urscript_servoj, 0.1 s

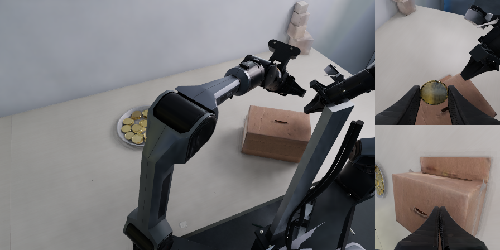R joints -40 70 -29 47 59 -28, 220 -279 142, 39 49 -78, -40 -67 -62, 0. L joints -63 105 -86 -3 23 4, 251 -171 251, 36 -70 -61, -89 -45 -1, 32. Camera -261 315 759, 64 -25 -72, -36 -93 0
servoj([-0.6932, 1.2297, -0.5109, 0.8259, 1.0318, -0.4829]) # right
rq_move(255) # right
servoj([-1.1028, 1.8353, -1.4985, -0.0484, 0.4083, 0.0653]) # left
rq_move(172) # left

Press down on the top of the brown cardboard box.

servoj([-0.6950, 1.2392, -0.5186, 0.8351, 1.0446, -0.4894]) # right
servoj([-1.1262, 1.8272, -1.4716, -0.0542, 0.3575, 0.0600]) # left
rq_move(191) # left
